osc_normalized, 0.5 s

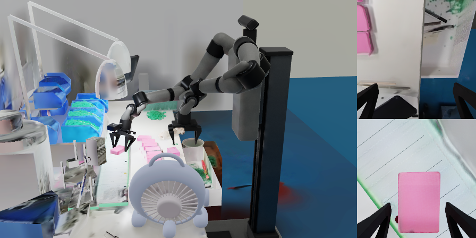R 579 -8 16, 24 35 -90, 82 -58 -1, 66. L 294 192 118, -2 1 -100, -100 -3 2, 89. Camera 479 1801 815, -9 -93 -34, -100 10 0

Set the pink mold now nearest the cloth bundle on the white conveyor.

[-0.069, -0.078, 0.321, 0.004, -0.018, 0.053, -0.51, 0.000, 0.000, 0.000, 0.000, 0.000, 0.000, -0.99]
